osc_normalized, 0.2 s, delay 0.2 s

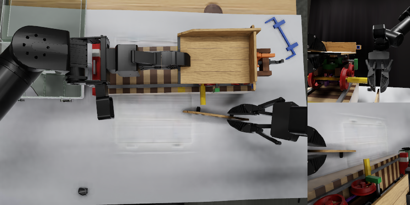R 300 -261 56, 9 70 -71, 99 -14 -1, 14. L 421 -120 143, 0 -99 12, 1 -12 -99, 4. Camera 295 -1 699, 7 -10 -99, -1 -100 9

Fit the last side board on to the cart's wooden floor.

[0.001, 0.023, -0.026, 0.000, 0.000, 0.000, 0.69, 0.000, 0.000, 0.000, 0.000, 0.000, 0.000, 1.00]
